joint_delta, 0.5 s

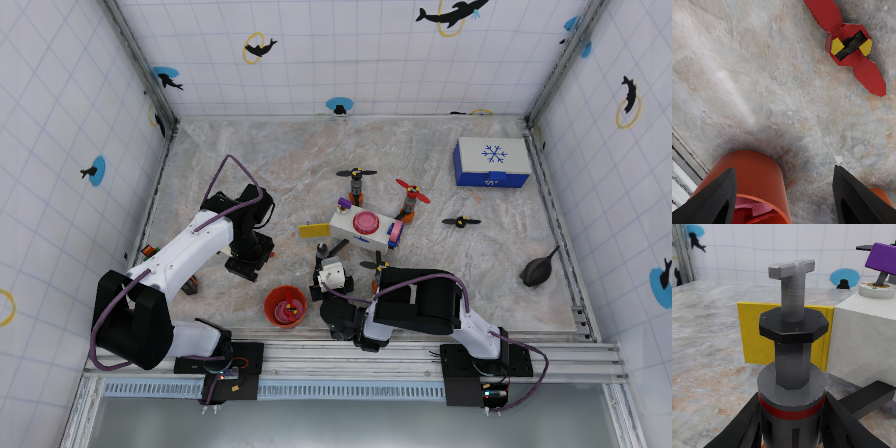R joints 80 126 42 76 64 8, 224 67 75, 96 26 -6, 26 -96 1, 30. L joints -23 77 54 -67 2 -88, 188 221 97, -2 -4 -100, 92 -40 0, 51. Camera -172 14 950, 49 2 -87, 1 -100 -2

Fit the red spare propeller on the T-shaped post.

R500500500500500500470 L616561539540534377502
